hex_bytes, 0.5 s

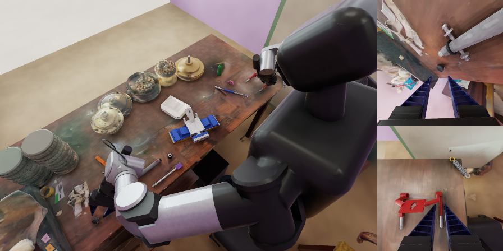R 486 881 862, 38 85 36, 68 1 -73, 23. L -359 858 115, -49 75 -44, 86 50 -10, 43. Camera 910, 0 85 53, 100 0 0

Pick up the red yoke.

7FE7FE8A8800800800C9D80080080080080080094C
